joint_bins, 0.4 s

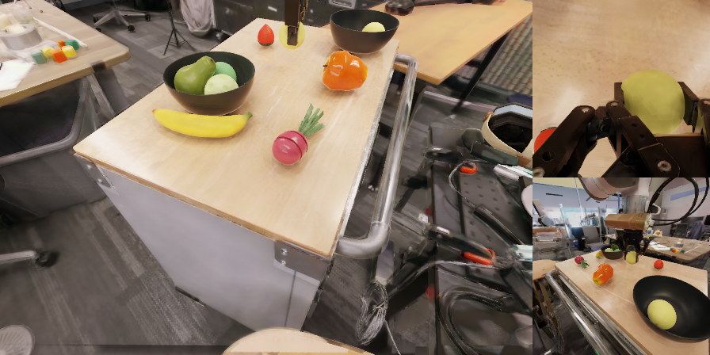R joints 4 15 -18 -114 7 128 -27, 581 -128 71, 0 2 -100, -15 99 2, 50. Camera 389 460 294, 27 -60 -75, -92 -40 -1

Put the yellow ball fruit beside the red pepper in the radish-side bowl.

116 120 121 125 126 123 111 28
